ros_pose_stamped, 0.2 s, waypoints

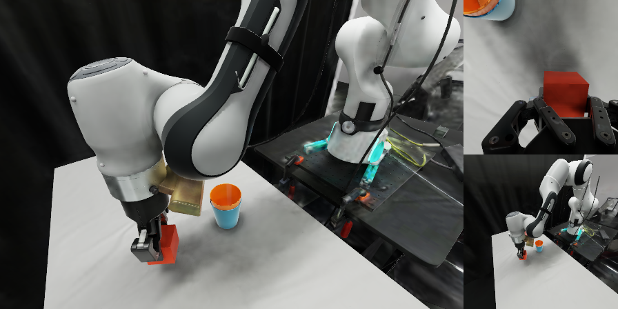R 653 -2 71, 3 1 -100, 47 88 2, 55. Camera 649 288 459, -43 -71 -57, -85 53 -3
pose: {position: {x: 0.6526, y: -0.0021, z: 0.0713}, orientation: {x: 0.242, y: 0.970, z: 0.008, w: 0.016}}
gripper: {position: 0.0549}

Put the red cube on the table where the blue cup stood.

pose: {position: {x: 0.6288, y: -0.0479, z: 0.0775}, orientation: {x: 0.230, y: 0.973, z: 0.000, w: 0.003}}
gripper: {position: 0.0145}
